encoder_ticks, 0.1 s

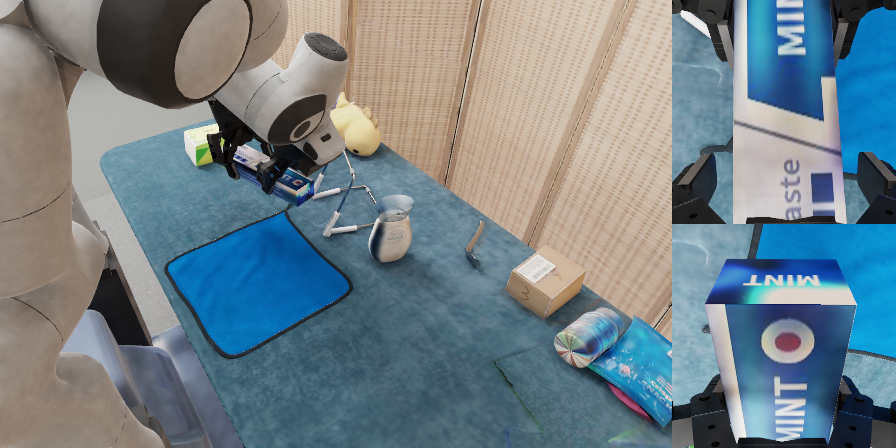R joints -33 22 67 -134 7 148 50, 416 94 155, -14 38 -92, -94 -34 0, 51. L joints 28 -17 -37 -159 -52 144 61, 388 168 154, 12 -32 -94, -94 -34 0, 85. Camera 140 -627 698, 37 66 -65, 87 -49 0
1668,2293,2805,519,2129,3730,2615,51,2371,1860,1627,235,1452,3688,2737,85

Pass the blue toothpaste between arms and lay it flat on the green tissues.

1668,2293,2805,519,2129,3730,2615,11,2371,1859,1627,235,1452,3688,2737,45
